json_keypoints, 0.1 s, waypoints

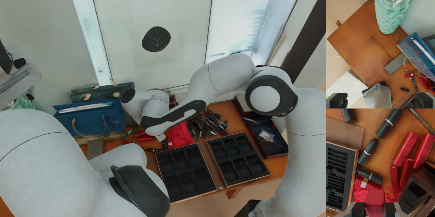R 318 200 128, 14 -33 -93, 81 58 -9, 20. L 102 562 507, 0 0 -100, 91 -41 0, 78. Camera -259 118 965, 65 5 -76, 8 -100 0
{"right": {"points": [301.5, 239.2, 239.7, 301.5, 188.0, 129.3, 334.2, 211.2, 125.9]}, "left": {"points": [102.3, 561.8, 626.8, 146.9, 541.8, 506.7, 57.6, 582.0, 506.8]}}

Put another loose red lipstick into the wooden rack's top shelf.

{"right": {"points": [316.2, 201.1, 281.4, 317.9, 159.8, 167.3, 339.1, 188.3, 162.9]}, "left": {"points": [101.7, 561.8, 627.4, 146.7, 542.0, 507.5, 57.3, 582.1, 507.4]}}
